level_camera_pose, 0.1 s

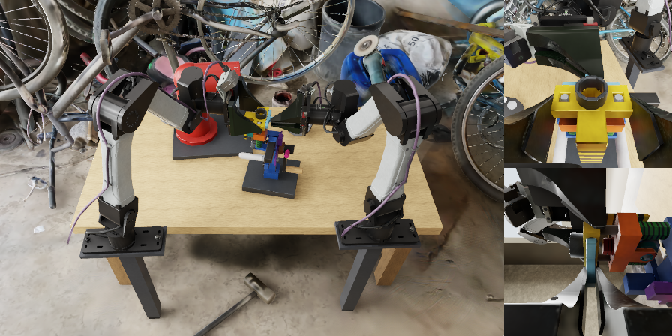R 67 758 833, -99 2 12, 2 100 1, 9. L 25 757 842, 98 -4 -19, -19 0 -98, 78. Camera 1402, 0 75 66, 100 0 0
R517689458401502512502600501009 L506689460598496481481500402078

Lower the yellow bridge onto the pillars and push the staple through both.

R517689458401502512502600501000 L507689460598496480480500402037
